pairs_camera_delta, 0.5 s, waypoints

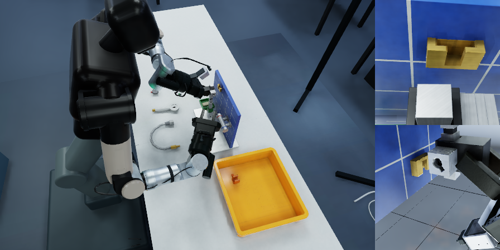R 92 -50 1107, 25 -86 45, -97 -22 12, 36. L 85 -162 1215, 80 19 58, 26 75 -61, 28. Camera 1114, 0 -59 -81

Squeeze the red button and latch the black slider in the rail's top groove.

R: position x=+0 y=+0 z=+0 rotation rx=+0.1 ry=+0.0 rz=-0.1 grip=+1 | L: position x=+1 y=+12 z=+14 rotation rx=-0.1 ry=-0.2 rz=+0.1 grip=-28
